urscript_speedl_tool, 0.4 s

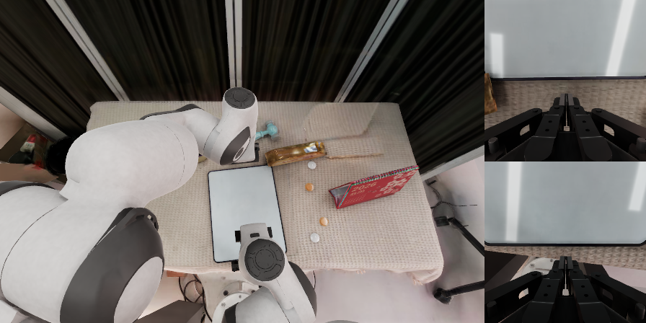R 46 800 18, 0 100 0, 99 0 11, 1. L 5 802 355, 1 100 -1, -99 0 -11, 1. Camera 843, 2 92 39, 100 -2 0

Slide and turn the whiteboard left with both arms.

speedl(in_tool([0.005, -0.005, 0.034, -0.02, 0.00, -0.03]), a=5) # right
rq_move(255) # right
speedl(in_tool([0.007, 0.005, 0.031, -0.01, 0.00, -0.03]), a=5) # left
rq_move(254) # left
